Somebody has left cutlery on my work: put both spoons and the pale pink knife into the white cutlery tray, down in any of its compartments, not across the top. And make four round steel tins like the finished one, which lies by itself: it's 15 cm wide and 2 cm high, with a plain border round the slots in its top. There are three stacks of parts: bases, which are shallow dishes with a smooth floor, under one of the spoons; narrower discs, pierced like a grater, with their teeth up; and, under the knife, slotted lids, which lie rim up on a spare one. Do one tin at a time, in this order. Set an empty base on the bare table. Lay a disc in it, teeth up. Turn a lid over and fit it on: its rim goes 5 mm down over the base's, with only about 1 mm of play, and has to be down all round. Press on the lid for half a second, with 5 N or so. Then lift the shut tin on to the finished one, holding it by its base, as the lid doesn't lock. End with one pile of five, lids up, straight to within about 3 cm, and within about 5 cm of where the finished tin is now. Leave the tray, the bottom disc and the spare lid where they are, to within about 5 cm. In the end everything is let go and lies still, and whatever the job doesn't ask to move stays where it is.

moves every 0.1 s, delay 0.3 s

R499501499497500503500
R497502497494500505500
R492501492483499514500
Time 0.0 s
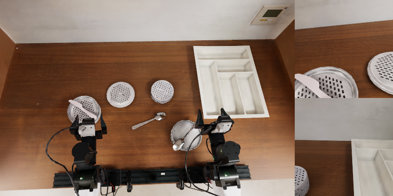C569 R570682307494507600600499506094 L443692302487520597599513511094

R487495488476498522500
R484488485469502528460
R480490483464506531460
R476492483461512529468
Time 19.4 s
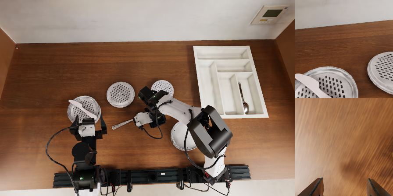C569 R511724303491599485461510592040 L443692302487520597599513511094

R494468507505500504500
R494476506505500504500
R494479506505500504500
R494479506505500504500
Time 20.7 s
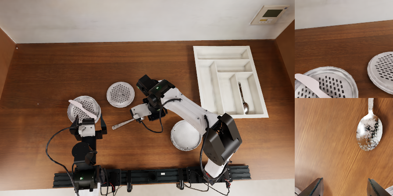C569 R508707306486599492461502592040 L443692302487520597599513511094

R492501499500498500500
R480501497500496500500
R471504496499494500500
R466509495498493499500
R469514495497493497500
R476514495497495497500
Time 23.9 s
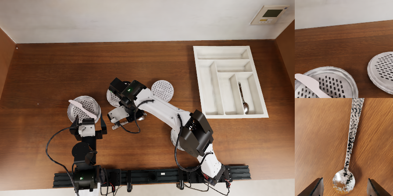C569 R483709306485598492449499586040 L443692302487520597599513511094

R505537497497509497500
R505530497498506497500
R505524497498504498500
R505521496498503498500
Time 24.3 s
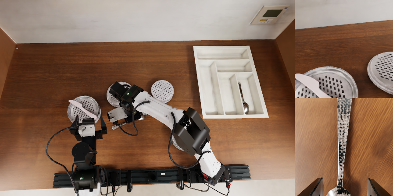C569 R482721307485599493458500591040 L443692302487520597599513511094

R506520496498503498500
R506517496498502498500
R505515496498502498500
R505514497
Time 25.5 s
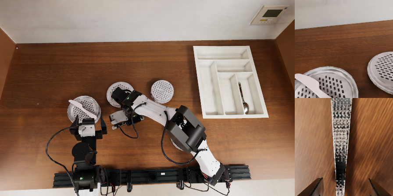C569 R482731307485599492460501592040 L443692302487520597599513511094

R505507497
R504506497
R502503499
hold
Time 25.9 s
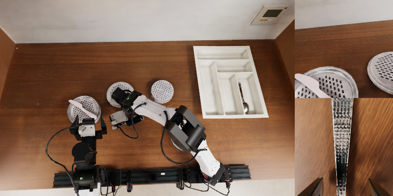C569 R483732306486599492460502592040 L443692302487520597599513511094

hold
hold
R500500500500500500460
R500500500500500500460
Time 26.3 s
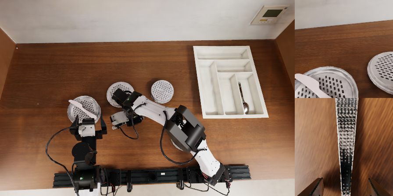C569 R483733306487599491461503592040 L443692302487520597599513511094

R500500500500500500486
R501499500500500500493
R500499500500500500493
R500499500500500500493
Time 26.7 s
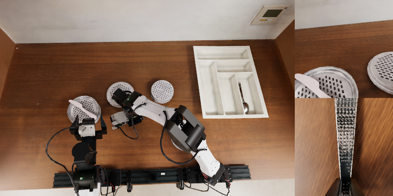C569 R483733306487599491461503592008 L443692302487520597599513511094

R501494500
R501489500
R506477502500502500493
R510464505501505501493
R525451512503512502493
R535440520505519504493
R551441525505525504493
R557451526505528503493
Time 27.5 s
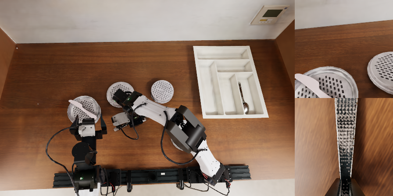C569 R487730304490599488464507593008 L443692302487520597599513511094

R564463523504530502493
R568469521503532501493
R569471521503532501493
R566472521503531501493
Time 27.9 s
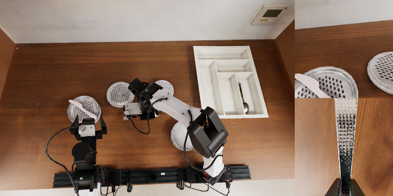C569 R505716311486599494491505600008 L443692302487520597599513511094

R567474520504531501493
R570477520503532500493
R571479519503532500493
R570480520504531500493
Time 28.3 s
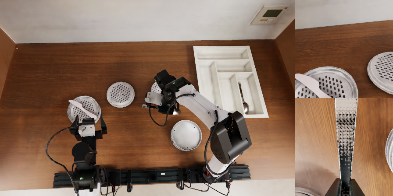C569 R528711317486599500526504596008 L443692302487520597599513511094

R571482518504531500493
R572483518504531500493
R574485517503532499493
R573485518503532499493
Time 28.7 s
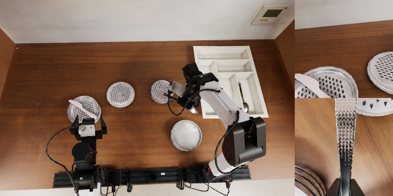C569 R552708324487599505559504581008 L443692302487520597599513511094

R570485521504530499493
R567487524505529499493
R566492523504529499493
R567494523503529499493
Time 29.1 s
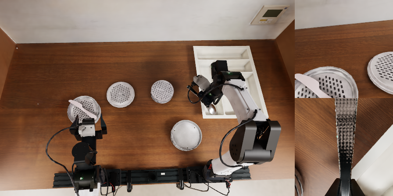C569 R576707328490599508584504555008 L443692302487520597599513511094

R563496523504527498493
R558498521504525498493
R549503518504521498493
R544508517504519498493
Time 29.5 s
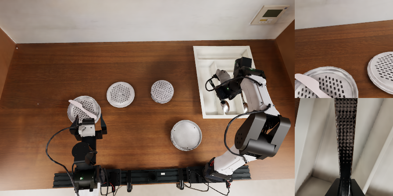C569 R597709333493599511596504526008 L443692302487520597599513511094

R531515513503513498493
R522520510503509498493
R513525507502505498493
R507532500500503499493
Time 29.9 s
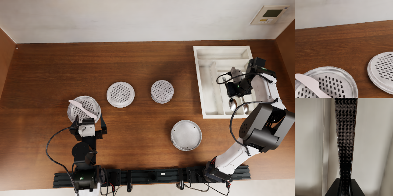C569 R610715337496599513600503507008 L443692302487520597599513511094

R505532495
R505528495
R506516497
R506509498
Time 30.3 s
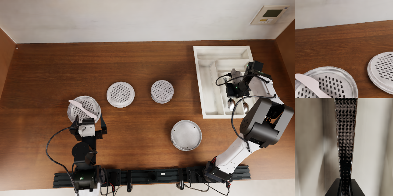C569 R611725339497599515600502504008 L443692302487520597599513511094

R506503499
R506500499
R506499499
R506498499
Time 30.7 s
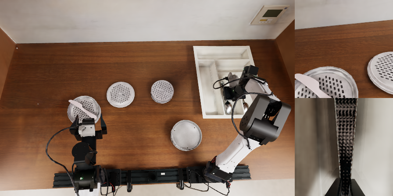C569 R611730339497599514600503504008 L443692302487520597599513511094

R506498500
R506498499
R506498500
R504498500
R502498501
R501498501
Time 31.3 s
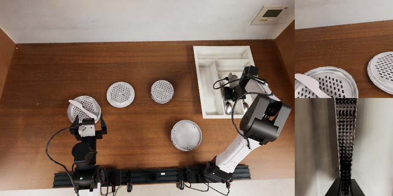C569 R612731339497599514600502503008 L443692302487520597599513511094

R501498501
R501498501
R501498501
R500498501
R500498501
R500498501
hold
hold
hold
R500498501
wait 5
R500499501501500500514 L497501498496498500500
R500499501501500500514 L493501496493497501500
R500493501500500500511 L482499489483492501500
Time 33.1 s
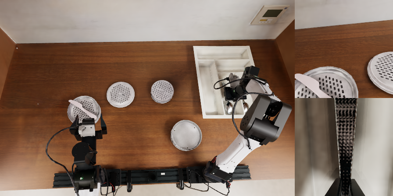C569 R613731338498599514600502503008 L443692302487520597599513511094

R499487500 L471495484476488502500
R498471501 L462493479468486500460
R498456505503500499500 L458493477463485498460
R486447507506497497500 L456494475460486492470
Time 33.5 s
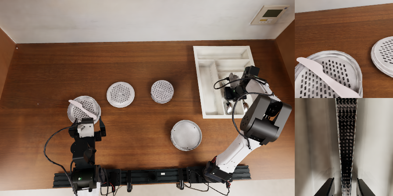C569 R612731337497599512600502503021 L438696298480541589598515515094

R471448504507495497500 L455495476460488487487
R450460498506491497500 L458496479466490484494
R434472492505489498500 L463496484472493482500
R429486485503489498500 L470496487479495483500
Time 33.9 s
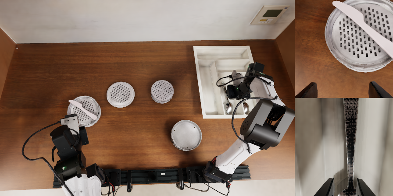C569 R610717337498599515600501504021 L423697287470581550594516530042

R432491485503490498500 L472495489484496484500
R432493484503491499519 L479495493491498488500
R431492484504491499519 L485496497495499491500
R429493483504491499509 L493496500498501495500
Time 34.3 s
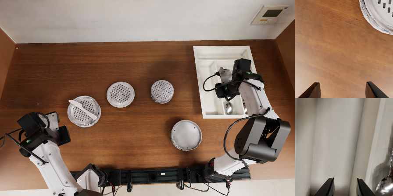C569 R587707334498598522598498519021 L412698279488598516592505538042

R429494483504491499500 L496496502
R430495483504492500500 L498497503
R430496483505492500500 L498497502
R430496482505492501500 L499497502
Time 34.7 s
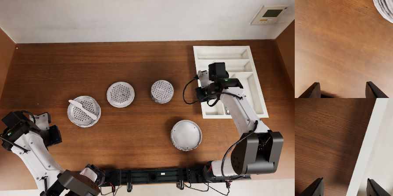C569 R563703330495596528594496533039 L408698278495599510592500540042

R429497482505492501500 L499497502
R429497482504492501500 L499498502
R428496484505492502500
R426495488505492503500
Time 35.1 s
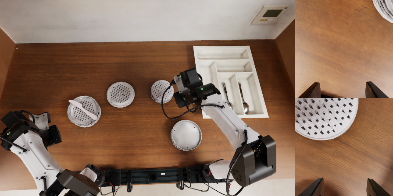C569 R537701325488594533589495546039 L408697278496599511592500539042

R425495490505492503500
R426497490505492503500
R426497490505492503500
R426498489504492504500
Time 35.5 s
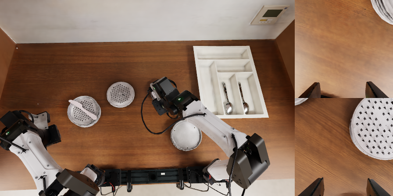C569 R513699319480591536582495558039 L408697279496599511592499539042

R426498489504491504500
R429499489504491504500
R432499489503491504500
R434500488503491504500
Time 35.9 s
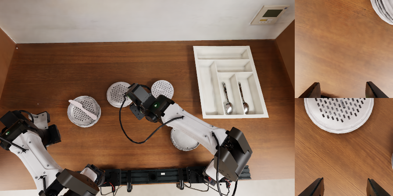C569 R488696315470588538574496567039 L408697279496599511592499539042

R434501488503491504500
R437503488502491504500
R440504488501491504500
R447505488501492503500
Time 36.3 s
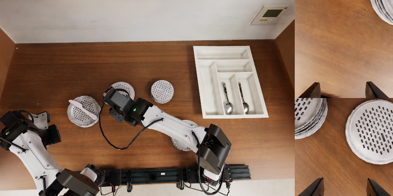C569 R466694312461584537567498575039 L408697279496599511592499539042

R452506487500492503500
R464508487500493501500
R473510489499494500500
R483511490499495499500
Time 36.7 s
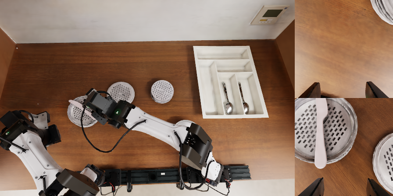C569 R449692310453580537561499579039 L408697279496599511592499539042

R488511492499496498500
R491511492499496498500
R491512492499496498500
R492513492499496498500
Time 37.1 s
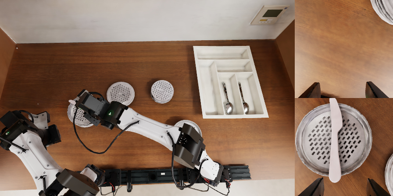C569 R445692309451579536560501580039 L408697279496599511592499539042

R492512492499496498500
R493511493499497498500
R496506496
R498501498
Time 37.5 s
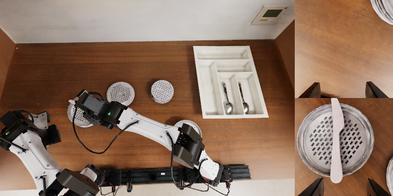C569 R444694308451580535558501581039 L408697279496599511592499539042

hold
hold
hold
hold
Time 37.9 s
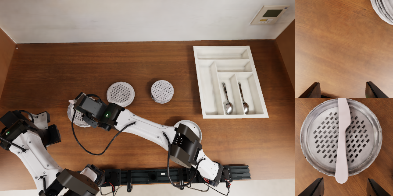C569 R442695307451581533557501582039 L408697279496599511592499539042

R496504502
R492508504
R485518507
R480527509
R478534511
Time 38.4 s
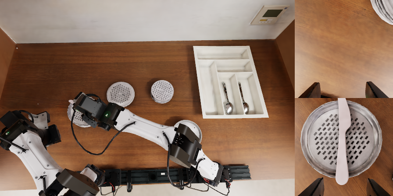C569 R441695308451580533557501582039 L408697279496599511592499539042

R480534511
R483527510
R487520510
R489514510
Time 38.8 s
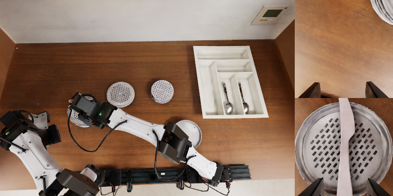C569 R434706311452581533557500582039 L408697279496599511592499539042

R491512509
R493511509
R496509508
R497507508
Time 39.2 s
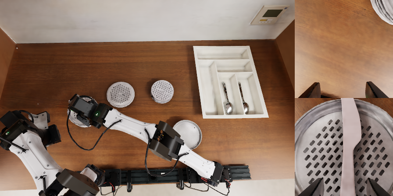C569 R430713312452581533556500583039 L408697279496599511592499539042

R497506508
R496507509
R497508509
R498508509
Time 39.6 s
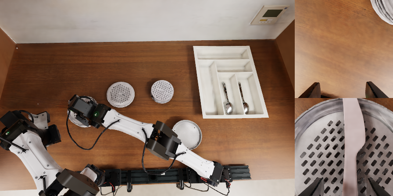C569 R429715313452581533556500583039 L408697279496599511592499539042

R499507508
R500503508
R500502508
R500500508
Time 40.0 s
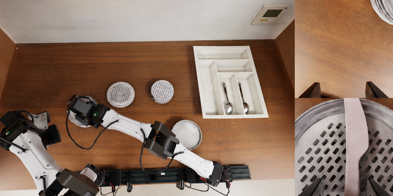C569 R428718313452581532556500583039 L408697279496599511592499539042

R501501507
R502502507
R502502507
R502503505
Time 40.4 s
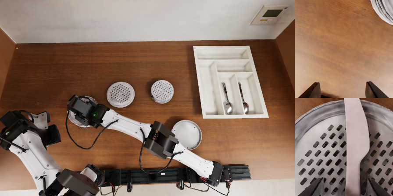C569 R427718314451581533556500583039 L408697279496599511592499539042

R501503503
R501502503
R502502502
R502502502
R502501502
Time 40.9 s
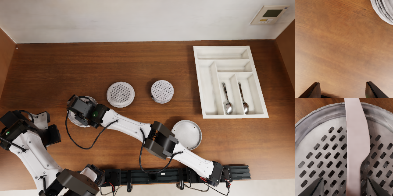C569 R427718314451581533556501583039 L408697279496599511592499539042

R502501502
hold
hold
hold
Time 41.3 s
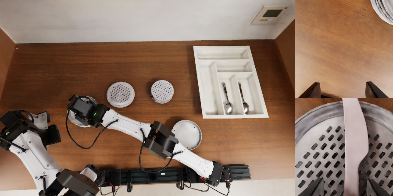C569 R427718314451581533556501583039 L408697279496599511592499539042

hold
R501501499500501500461
R501501499500501499461
R501500498500501499486
R501500498500501499487
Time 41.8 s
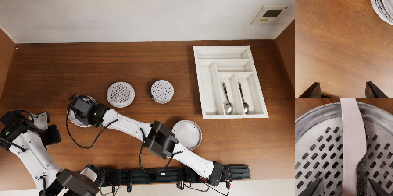C569 R427718315450580533556501583015 L408697279496599511592499539042

R501500498500501499487
R501499498500500499487
R501495498
R501490499
R510478501500502500490
R518467504500504501490
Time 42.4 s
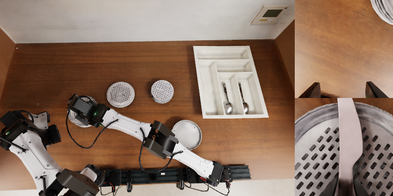C569 R427718315451581533556501583014 L408697279496599511592499539042

R539459508500507501490
R556453515501511502490
R567451522502514504490
R571453524503516504490
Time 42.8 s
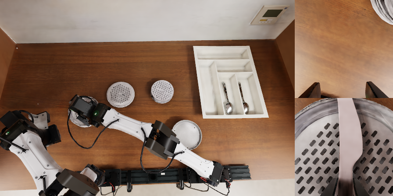C569 R434718313456584531557499582014 L408697279496599511592499539042

R573460522503516504490
R572468519503516503490
R573473518502516503490
R573475519502515503490
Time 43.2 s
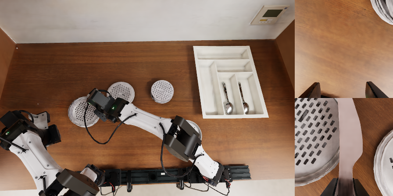C569 R458709319462585536568499574014 L408697279496599511592499539042

R573475519503515503490
R573476519503515503490
R573479517503514503490
R574481517503514503490
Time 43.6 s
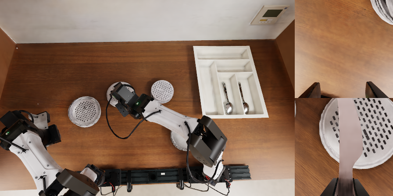C569 R483706324470586540579499562014 L408697279496599511592499539042

R575484516502513502490
R574485516502512502490
R572487514502511502490
R571489512502510502490
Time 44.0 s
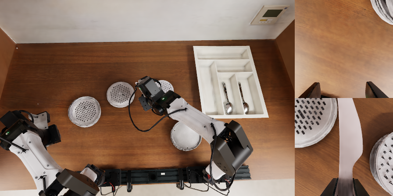C569 R510704330478587545589498546014 L408697279496599511592499539042

R570491511502509502490
R569493511501508501490
R568494512501508501490
R567496511502508501490
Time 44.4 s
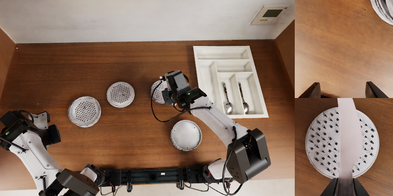C569 R537703335486587547595499530014 L408697279496599511592499539042

R566498510502507501490
R564499510502507501490
R558500512503506501490
R553505512502505501490
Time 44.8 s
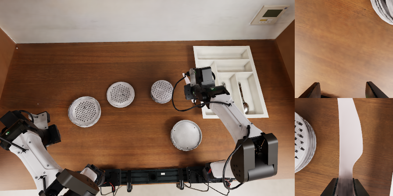C569 R562705339494588547599499515014 L408697279496599511592499539042

R543512512501503501490
R536514512502502501490
R523518512503500501490
R514523509503500501490
